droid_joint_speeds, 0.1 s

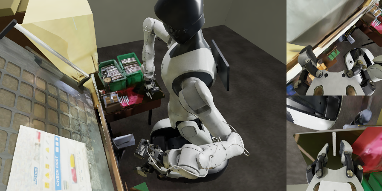R joints -157 37 104 -121 -58 -13 14, 182 -230 14, -10 32 -94, 95 31 0, 35. L joints 123 -65 -163 -128 -2 -40 -80, 250 453 332, 74 -30 -60, -36 -93 2, 120. Camera 236 759 1080, 0 -68 -74, -100 0 0

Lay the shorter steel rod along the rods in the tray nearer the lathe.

[0.02, 0.03, -0.02, 0.04, -0.03, -0.06, -0.09, 1.00, 0.00, 0.00, 0.00, 0.00, 0.00, 0.00, 0.00, 0.00]
